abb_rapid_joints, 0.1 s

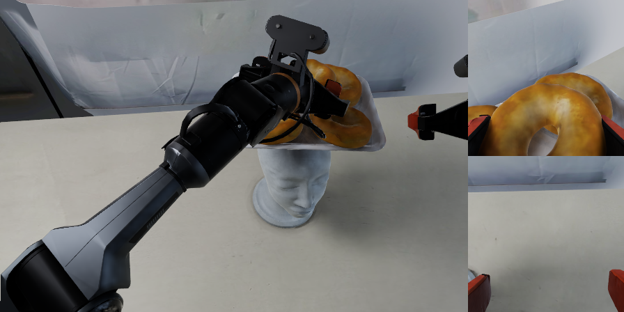R joints -9 79 -69 17 44 -25, 376 -358 284, 70 1 -71, 1 -100 0, 99. L joints -44 113 -116 13 30 -17, 415 -117 353, 74 -52 -42, -57 -82 0, 79. Camera -17 33 727, 61 -5 -79, -8 -100 0
T_ROB_R: MoveAbsJ [-9.2,78.8,-69.0,17.4,43.6,-24.7], vmax, fine, tool0;
T_ROB_R: g_MoveTo 98.7;
T_ROB_L: MoveAbsJ [-44.2,113.4,-115.9,12.8,30.1,-16.6], vmax, fine, tool0;
T_ROB_L: g_MoveTo 78.8;

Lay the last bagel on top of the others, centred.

T_ROB_R: g_MoveTo 99.8;
T_ROB_L: MoveAbsJ [-44.3,112.6,-112.5,14.8,27.7,-18.7], vmax, fine, tool0;
T_ROB_L: g_MoveTo 71.8;
